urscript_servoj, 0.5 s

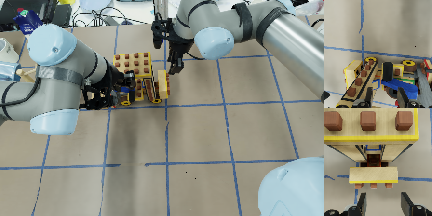R joints 103 -63 80 -111 -76 -79, 624 -29 186, -1 26 -97, 100 4 0, 52. L joints -98 -91 -111 -50 80 167, 515 121 237, 26 -22 -94, -3 97 -23, 39. Camera 177 -20 802, 42 4 -91, -2 -100 -5
servoj([1.7910, -1.0997, 1.3944, -1.9361, -1.3331, -1.3843]) # right
rq_move(105) # right
servoj([-1.7037, -1.5893, -1.9386, -0.8813, 1.3897, 2.9231]) # left
rq_move(142) # left

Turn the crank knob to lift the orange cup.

servoj([1.7914, -1.0971, 1.3976, -1.9370, -1.3334, -1.3837]) # right
rq_move(106) # right
